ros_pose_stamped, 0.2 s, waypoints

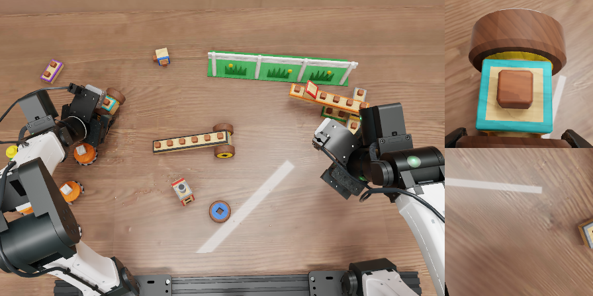R 245 -207 167, 34 11 -93, 73 -65 20, 77. L 411 322 57, 64 -35 -69, -48 -88 0, 51. Camera 20 38 903, 33 -1 -94, -2 -100 0
right_pose: {position: {x: 0.2445, y: -0.2070, z: 0.1670}, orientation: {x: 0.890, y: 0.418, z: 0.182, w: 0.025}}
right_gripper: {position: 0.0774}
left_pose: {position: {x: 0.4106, y: 0.3219, z: 0.0568}, orientation: {x: 0.890, y: -0.227, z: 0.384, w: 0.097}}
left_gripper: {position: 0.0513}

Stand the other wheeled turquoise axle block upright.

right_pose: {position: {x: 0.2445, y: -0.2071, z: 0.1669}, orientation: {x: 0.888, y: 0.422, z: 0.181, w: 0.022}}
right_gripper: {position: 0.0777}
left_pose: {position: {x: 0.4090, y: 0.3221, z: 0.0352}, orientation: {x: 0.898, y: -0.224, z: 0.367, w: 0.096}}
left_gripper: {position: 0.0099}
